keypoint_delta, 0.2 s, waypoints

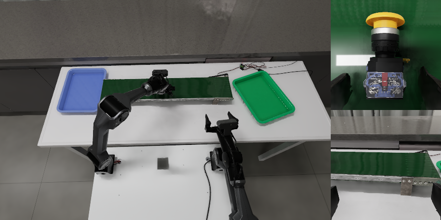R 235 781 373, -11 18 98, 99 0 11, 100. L -34 857 560, -1 92 39, 100 -1 3, 69. Camera 946, -1 89 46, 100 1 0

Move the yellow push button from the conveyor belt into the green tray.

L500503499501502501492497504
